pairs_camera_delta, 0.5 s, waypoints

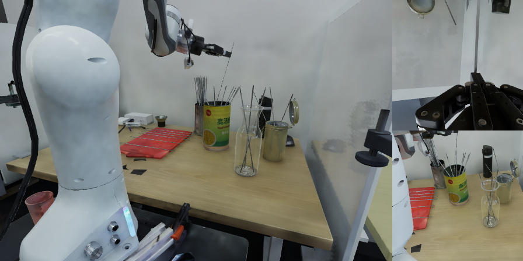R 137 -327 878, 96 23 15, -9 -24 97, 3. Camera 386, 0 -95 -31

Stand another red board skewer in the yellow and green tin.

position x=-15 y=+71 z=+23 rotation rx=+1.4 ry=+0.2 rz=-1.5 grip=-3
